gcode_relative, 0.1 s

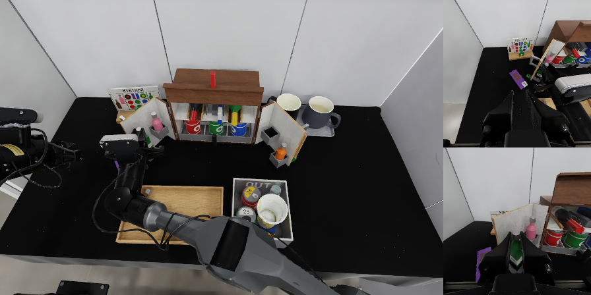R 407 188 147, 99 13 -11, 13 -99 0, 15. L 298 298 226, 68 -2 -73, -3 -100 0, 22. Camera 21 -49 638, 57 1 -82, 2 -100 0

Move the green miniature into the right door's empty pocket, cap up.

T1 G91 G1 X1.9 Y-4.0 Z6.7 A2.6 B2.6 C0.7 S10.1
T2 G91 G1 X0.0 Y0.0 Z0.0 A0.0 B0.0 C0.0 S23.1
